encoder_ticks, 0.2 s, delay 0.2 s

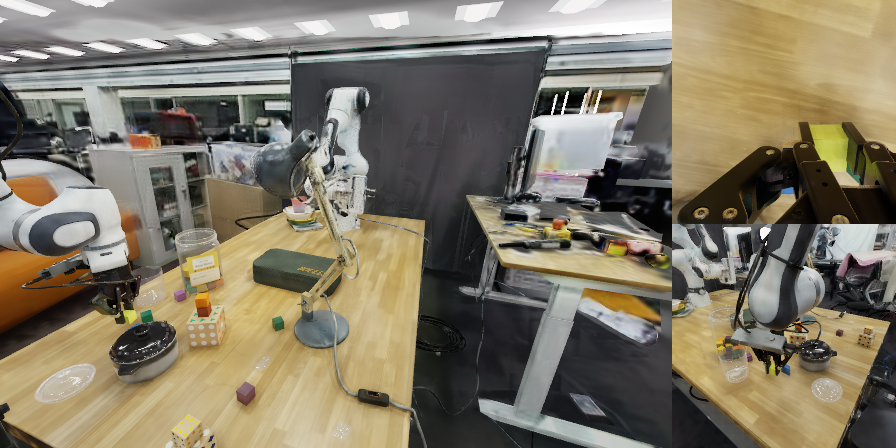R joints 52 36 -16 -126 27 161 76, 450 292 43, 1 1 -100, 90 44 1, 27. Camera 200 -494 515, 82 47 -32, 50 -86 2
2640,2461,1871,614,2360,3875,2912,27

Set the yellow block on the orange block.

2590,2280,1812,532,2225,3776,2652,0
